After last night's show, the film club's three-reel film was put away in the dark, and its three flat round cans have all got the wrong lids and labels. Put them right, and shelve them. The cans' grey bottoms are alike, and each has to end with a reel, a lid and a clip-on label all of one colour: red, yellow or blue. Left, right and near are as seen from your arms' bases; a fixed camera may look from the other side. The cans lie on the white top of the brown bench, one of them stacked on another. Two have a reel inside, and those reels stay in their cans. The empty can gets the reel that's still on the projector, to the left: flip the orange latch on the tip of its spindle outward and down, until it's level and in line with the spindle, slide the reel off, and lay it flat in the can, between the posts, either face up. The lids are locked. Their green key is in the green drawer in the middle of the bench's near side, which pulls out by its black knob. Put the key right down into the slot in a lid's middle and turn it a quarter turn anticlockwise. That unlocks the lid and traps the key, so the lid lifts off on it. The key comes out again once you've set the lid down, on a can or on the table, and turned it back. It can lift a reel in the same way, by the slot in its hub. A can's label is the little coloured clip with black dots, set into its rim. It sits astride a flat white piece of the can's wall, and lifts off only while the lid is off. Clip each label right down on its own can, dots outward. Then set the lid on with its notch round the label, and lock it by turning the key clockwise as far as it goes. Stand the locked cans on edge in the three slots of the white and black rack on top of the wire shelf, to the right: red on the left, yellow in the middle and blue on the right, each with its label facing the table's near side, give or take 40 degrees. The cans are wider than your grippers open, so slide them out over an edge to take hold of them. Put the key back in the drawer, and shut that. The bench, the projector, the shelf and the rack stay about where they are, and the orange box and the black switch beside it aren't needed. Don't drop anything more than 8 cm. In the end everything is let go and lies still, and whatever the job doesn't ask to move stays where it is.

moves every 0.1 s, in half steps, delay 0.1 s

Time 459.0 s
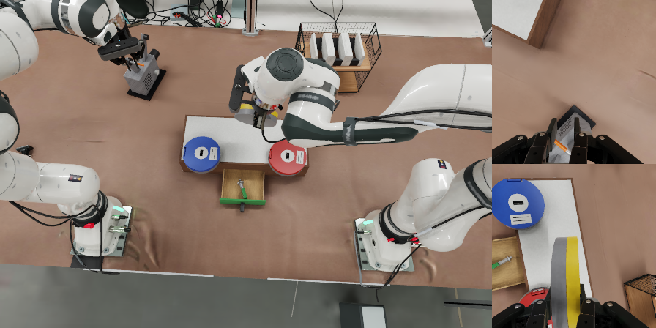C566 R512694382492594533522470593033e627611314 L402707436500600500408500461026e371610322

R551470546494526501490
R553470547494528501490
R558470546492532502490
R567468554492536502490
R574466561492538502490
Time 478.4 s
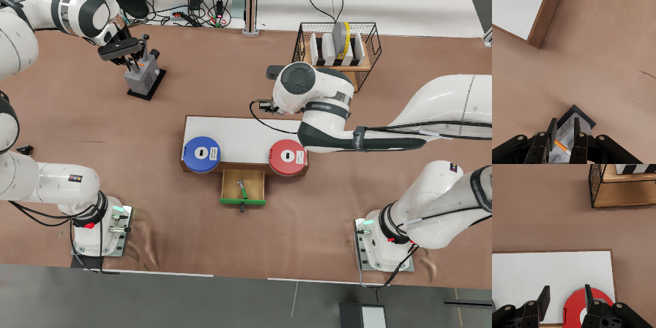C566 R529703386504592538600498494048e631610308 L402707436500600500408500461026e371610322

R469498438521494502500
R468502436521494502500
R464504435521496502500
R459508427522496500500
R466506443520496499500
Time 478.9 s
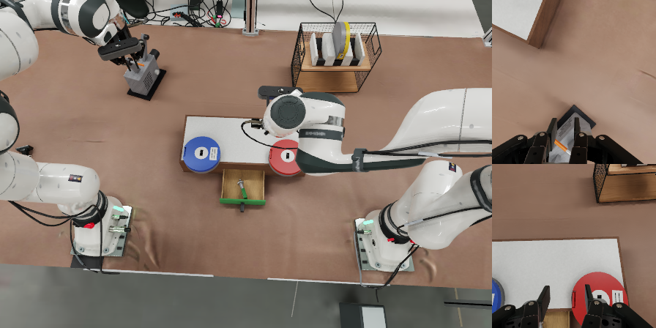C566 R523706373503590544600499494048e630610306 L402707436500600500408500461026e371610322

R462510441520496499500
R461512440520498499500
R457514431521498497500
R464508445518498498500
R458508443520496499500
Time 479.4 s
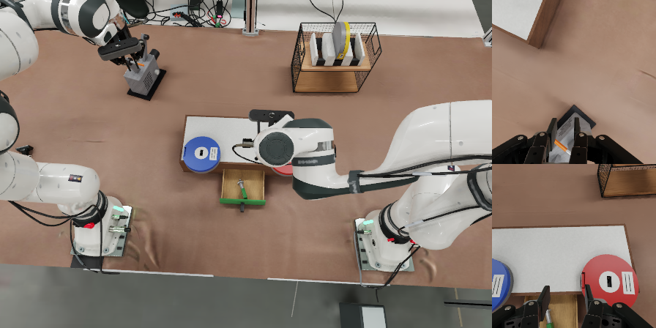C566 R517711361503587549600500495048e626611306 L402707436500600500408500461026e371610322

R456510444523496498500
R449516435523498498500
R456510447520498499500
R454518446520496499500
R453522447522496500500
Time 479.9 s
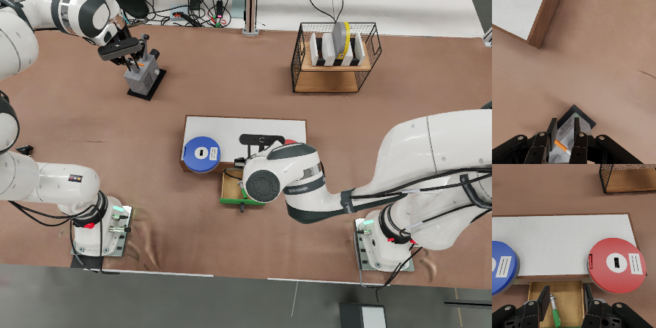C566 R511716349504584554600499494048e619611306 L402707436500600500408500461026e371610322

R452530439523498501500
R459522449519496501500
R459530449519496501500
R461534450521496502500
R459544446522496503500
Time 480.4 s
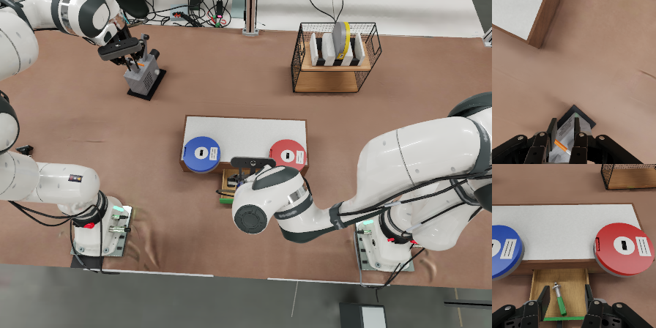C566 R506724339506580559600498494048e609613307 L402707436500600500408500461026e371610322

R463532454519496503500
R465540455519496503500
R466546458519496503500
R466556453521494504500
R469542460518494505500
